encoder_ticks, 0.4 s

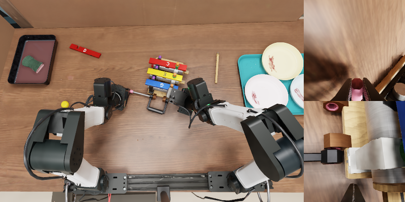R joints 24 104 40 10 -13 -45, 335 -58 18, 43 44 -79, 89 -35 29, 0. L joints -4 104 35 21 20 -80, 378 160 23, 60 -40 -69, 67 -22 71, 12. Camera 63 38 795, 33 2 -95, -2 -100 -3
2327,3226,2501,2161,1898,1533,0,1997,3233,2449,2286,2278,1141,12

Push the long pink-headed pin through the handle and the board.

2334,3230,2498,2172,1920,1541,0,1997,3233,2449,2286,2278,1141,0
